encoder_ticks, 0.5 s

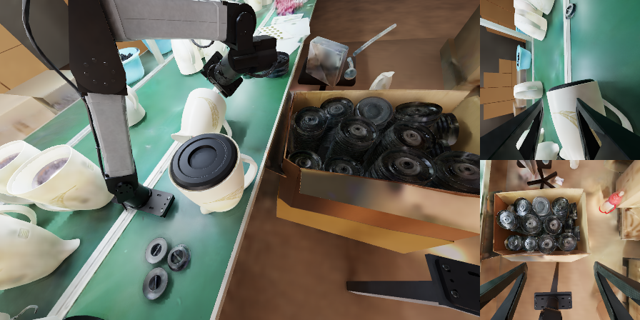R joints -14 77 98 -84 -7 -11, 275 -448 322, 48 0 -88, -1 -100 -1, 98. L joints -43 120 104 -84 -56 -33, 368 249 181, 48 68 -55, -3 -61 -79, 49. Camera -87 -17 441, 53 30 -79, 28 -94 -17
1892,2919,3167,1096,1972,1919,98,1562,3419,3226,1088,1410,1678,49

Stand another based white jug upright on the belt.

1892,2919,3167,1096,1972,1919,98,1470,3534,3263,1004,1449,1286,50
